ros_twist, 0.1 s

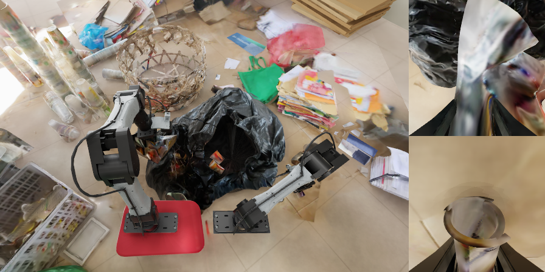R 182 -515 30, -18 -2 -98, 36 -93 -5, 34. L 331 178 340, 1 -17 -99, -100 -9 1, 36. Camera -110 -32 1089, 51 0 -86, -1 -100 0

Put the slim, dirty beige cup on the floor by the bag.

right_twist: {linear: {x: -0.001, y: 0.001, z: -0.030}, angular: {x: 0.00, y: 0.00, z: 0.00}}
right_gripper: {position: 0.030}
left_twist: {linear: {x: 0.000, y: 0.000, z: 0.000}, angular: {x: 0.00, y: 0.00, z: 0.00}}
left_gripper: {position: 0.029}
